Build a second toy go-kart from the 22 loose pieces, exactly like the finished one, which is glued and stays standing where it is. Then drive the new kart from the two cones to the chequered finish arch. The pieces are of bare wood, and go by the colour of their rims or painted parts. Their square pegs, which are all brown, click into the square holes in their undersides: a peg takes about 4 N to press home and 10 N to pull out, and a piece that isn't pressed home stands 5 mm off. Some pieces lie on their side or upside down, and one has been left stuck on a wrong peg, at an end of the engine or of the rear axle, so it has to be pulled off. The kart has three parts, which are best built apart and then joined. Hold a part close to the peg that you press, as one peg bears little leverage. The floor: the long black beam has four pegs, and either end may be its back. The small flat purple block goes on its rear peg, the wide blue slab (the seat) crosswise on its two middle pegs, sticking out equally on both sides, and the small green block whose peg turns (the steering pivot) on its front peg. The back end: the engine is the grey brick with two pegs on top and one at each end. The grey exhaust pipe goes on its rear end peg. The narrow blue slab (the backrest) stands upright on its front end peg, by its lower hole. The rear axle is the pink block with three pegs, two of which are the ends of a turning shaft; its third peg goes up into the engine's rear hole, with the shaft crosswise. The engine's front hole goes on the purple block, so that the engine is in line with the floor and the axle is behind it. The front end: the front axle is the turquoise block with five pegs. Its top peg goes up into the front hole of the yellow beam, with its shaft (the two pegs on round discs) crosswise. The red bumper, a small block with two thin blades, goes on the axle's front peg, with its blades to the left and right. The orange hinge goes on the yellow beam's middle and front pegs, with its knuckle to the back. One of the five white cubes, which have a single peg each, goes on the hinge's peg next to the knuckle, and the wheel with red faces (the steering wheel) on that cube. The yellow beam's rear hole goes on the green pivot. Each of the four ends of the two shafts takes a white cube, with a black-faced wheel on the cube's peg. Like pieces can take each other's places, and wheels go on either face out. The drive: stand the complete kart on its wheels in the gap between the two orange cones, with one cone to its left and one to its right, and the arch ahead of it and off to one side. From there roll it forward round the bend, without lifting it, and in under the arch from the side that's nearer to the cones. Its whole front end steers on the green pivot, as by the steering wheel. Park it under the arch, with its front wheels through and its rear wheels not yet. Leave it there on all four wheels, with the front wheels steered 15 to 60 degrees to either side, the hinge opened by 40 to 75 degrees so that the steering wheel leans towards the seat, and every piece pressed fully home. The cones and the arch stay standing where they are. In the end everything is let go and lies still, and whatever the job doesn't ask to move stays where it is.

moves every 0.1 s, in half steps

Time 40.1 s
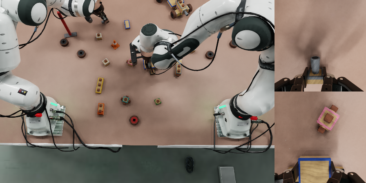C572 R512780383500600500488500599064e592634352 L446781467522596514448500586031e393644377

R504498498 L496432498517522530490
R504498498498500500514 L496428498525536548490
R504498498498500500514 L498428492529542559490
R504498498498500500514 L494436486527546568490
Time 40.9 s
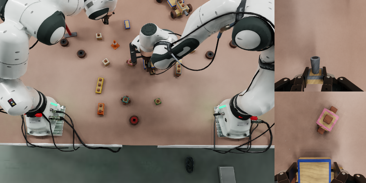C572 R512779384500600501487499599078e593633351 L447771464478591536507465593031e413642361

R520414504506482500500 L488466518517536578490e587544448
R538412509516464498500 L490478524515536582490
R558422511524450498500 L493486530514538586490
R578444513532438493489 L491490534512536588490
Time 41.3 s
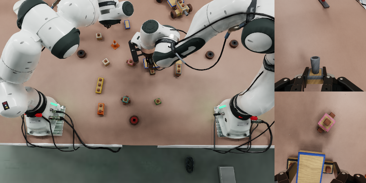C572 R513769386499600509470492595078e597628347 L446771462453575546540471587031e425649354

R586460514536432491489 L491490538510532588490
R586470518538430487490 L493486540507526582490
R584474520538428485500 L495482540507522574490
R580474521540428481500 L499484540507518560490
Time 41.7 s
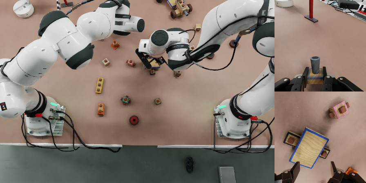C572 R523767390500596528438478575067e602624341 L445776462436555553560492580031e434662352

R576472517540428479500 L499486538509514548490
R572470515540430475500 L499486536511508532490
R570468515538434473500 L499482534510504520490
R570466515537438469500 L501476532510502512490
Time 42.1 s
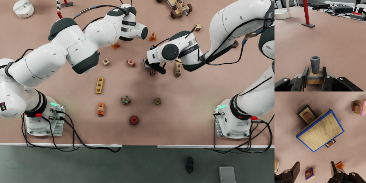C572 R532765394498589546412476542067e605621337 L445779463431545556563502577032e438671352

R570466517539440467500 L499480530510502506490
R570466517539446465500 L499484530510502504490
R568468517537450465500 L499486528510502504490
R564474521533458469500 L499488528510502504490
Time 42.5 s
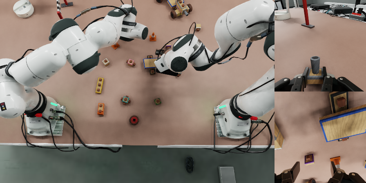C572 R540764398497579561401487511067e607620334 L445779463430545556564502577032e438672352

R560478523529464471500 L499492528510502504490
R549492531522474478500 L499492528510502504490
R537504535516480482500 L499494528510502504490
R525510532510488488500 L499494528510502504490
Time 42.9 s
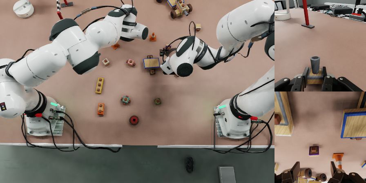C572 R545763402495572569400497497067e608619334 L445779464430544556563502577032e438673352

R517518528506492492500 L499496528508502504490
R510516518502496496500 L499496528508502504490
R506512512 L498496526508502502490
R504506508 L498496526508502502490
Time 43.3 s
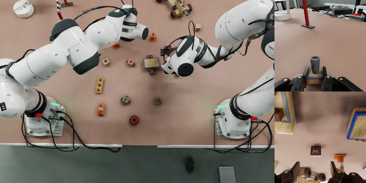C572 R546765404495571570400500494067e607620336 L445779464430544556563502577032e438673352

R506504506 L498496526508502502490
R506502506 L498496526508502502490
R506502506 L498494526508502502490
R506502506 L498494526508502502490
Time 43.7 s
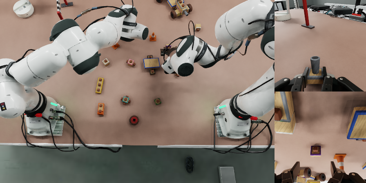C572 R546765405495571570400499494067e606620336 L445779464430544556563502577032e438673352

R506502504 L498494526508502502490
R504502502 L498494526508502502490
L498494526508502502490
L498494526508502502490
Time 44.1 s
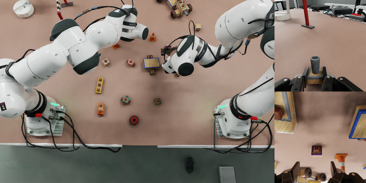C572 R547765405496571570400500494067e606621337 L445779464430544556563502577032e438673352

L498494526508502502490
L498494526508502502490
R500512504 L498494526508502502514
R500526508500498500500 L498494526508502502514
R500538514 L498494526508502502514
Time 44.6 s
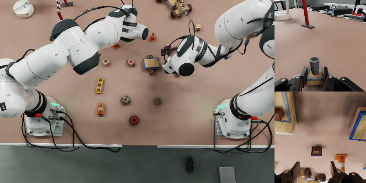C572 R547767406495571570400499493067e606621338 L445780464430544556564502577042e438673352

R500544518500496498500 L496492526508502502508
R497548528 L512476512508500502500
R495548536 L528468493508500500500
R493542540 L555452467494502496500
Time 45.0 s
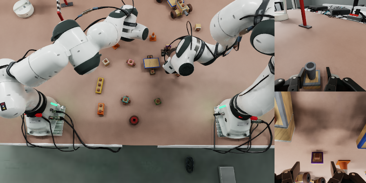C572 R548773409494571570400500491067e602625343 L447780466431543558565501576045e438675352

R493538538 L577436443478506490500
R493532532 L581430437454512483523
R492524524 L571424439434516475523
R494516516 L557424449421522467521
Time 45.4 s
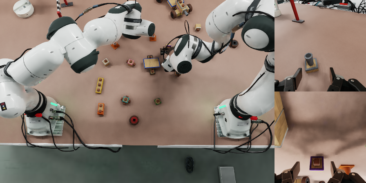C572 R547778414494571570400500492067e600628348 L461775461439558554572512569064e436667353

R494508512 L545430457417528459508
R496502508 L539436459419534455500
R496500506 L543440453421538453500
R498498504 L547442447427540453500
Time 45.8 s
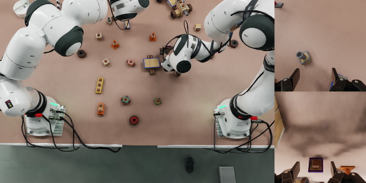C572 R547779414494571570400500492067e599629350 L468768460462586533585520548068e423653361

L553444443433542453500
R498498502502500500460 L553448445445540457500
R498498502502500500460 L551452449453538459500
R498498502502500500460 L551456451463532467500
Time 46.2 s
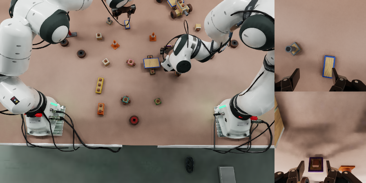C572 R547779415494571570400500492041e599629350 L475764457486598511596510526068e413648367

R498500500502500500460 L553460453471528471500
R498500500500500500467 L545482459480520478500
R498500498500500500469 L537502463484516482500
R498500498500500500469 L527514467490510488500
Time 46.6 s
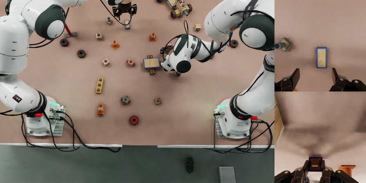C572 R547779415494571570400500492031e599629350 L479764455497600503599503516068e409648370

R498500498500500500469 L524520474492506492500
L520512476494504494500
L520500476494504494500
L520486478496504494500
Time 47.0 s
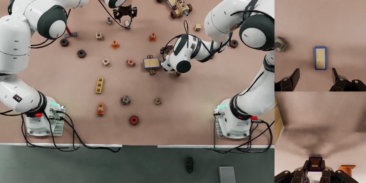C572 R547779415494571570400500492031e599629350 L479768454497600502599502515068e410650371

L518480480496504494500
L518478480496504494500
L516478478496504494500
L512478482
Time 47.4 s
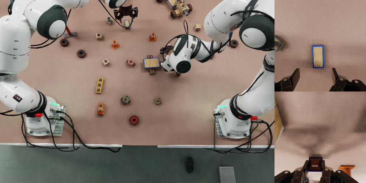C572 R547779415494571570400500492031e599629350 L481768453499600501599501514068e410650371

L506480486
L498484490
L494492490
L490498488
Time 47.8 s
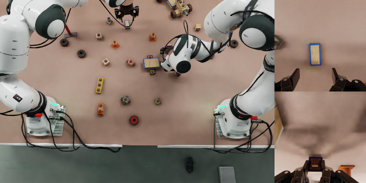C572 R547779415494571570400500492031e599629350 L483765453501600501599499513068e409648371

L490502488
L492502492
L496502496
hold
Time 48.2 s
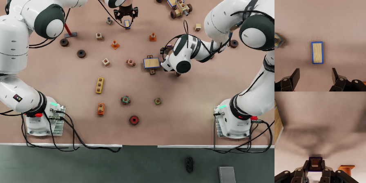C572 R547779415494571570400500492031e599629350 L481766451500600500599500513068e409648371

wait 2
R500480500 L502512506500498500500
R500462500 L500526512
R498434492498510508490 L500540518500496500500
R496406482498516516490 L502552522
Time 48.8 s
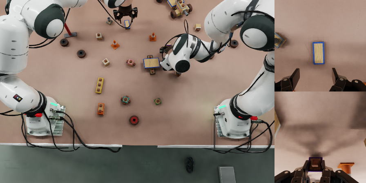C572 R546776415495571571400497496031e599628348 L480767451500600499599500514068e409648371

R489406464497532534490 L506564522
R491418448497544546490 L512570522
R495438436495554556490 L518570524
R497456432495558560490 L520566524
